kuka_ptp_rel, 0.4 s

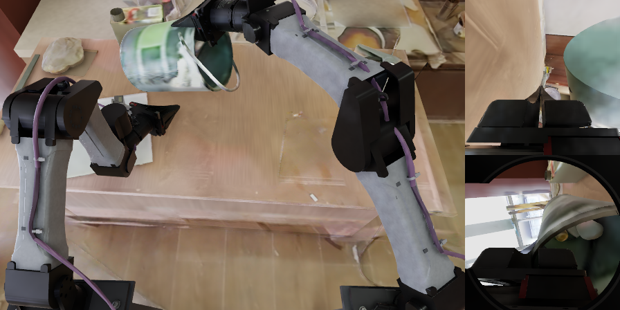R joints 32 147 138 -13 -24 78, 535 136 338, 51 79 -34, -14 -31 -94, 6. L joints -3 148 55 80 20 -86, 499 187 98, 89 -40 -21, 19 -8 98, 0. Camera -28 3 759, 49 2 -87, 2 -100 -1

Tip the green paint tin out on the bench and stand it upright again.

R: PTP_REL {A1 0.01, A2 0.12, A3 0.02, A4 0.15, A5 -0.09, A6 0.09}
R: GRIP(0.0)
L: PTP_REL {A1 -2.56, A2 7.97, A3 16.16, A4 0.66, A5 -1.66, A6 -2.08}
